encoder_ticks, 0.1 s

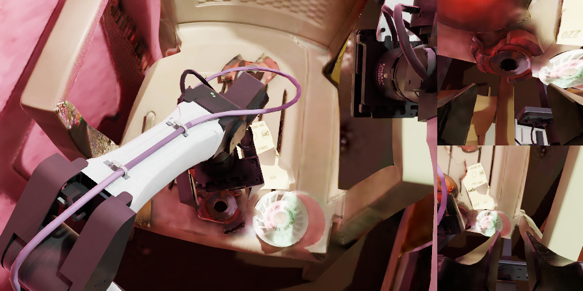R joints -1 81 97 -75 -4 -5, 294 -178 294, 52 5 -85, 9 -100 -1, 30. L joints -32 98 64 -56 2 -47, 210 10 67, -2 -3 -100, 26 -96 3, 87. Camera 13 1 801, 37 3 -93, 7 -100 0
2036,2971,3155,1196,2007,1988,30,1681,3158,2777,1407,2069,1508,87

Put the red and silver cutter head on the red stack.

2036,2971,3155,1196,2007,1988,30,1684,3152,2743,1427,2054,1493,87
